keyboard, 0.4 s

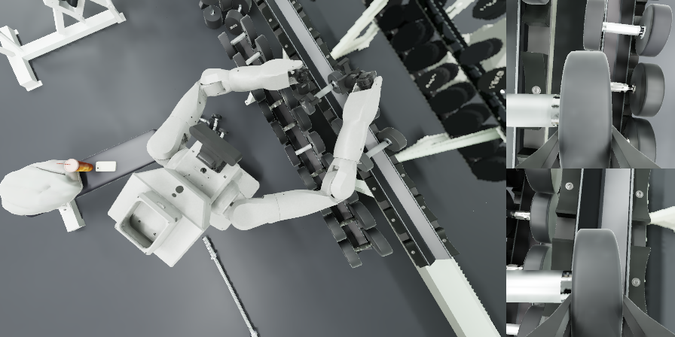R 476 775 537, -5 80 59, 78 -34 53, 34. L 317 836 460, 45 88 -12, -79 33 -52, 34. Base. Camera 1708, 4 99 10, 100 -4 0

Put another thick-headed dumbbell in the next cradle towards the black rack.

R> a9 f8 w2 k1 q2 l1 x34 L> a4 f13 s7 e2 j2 x34
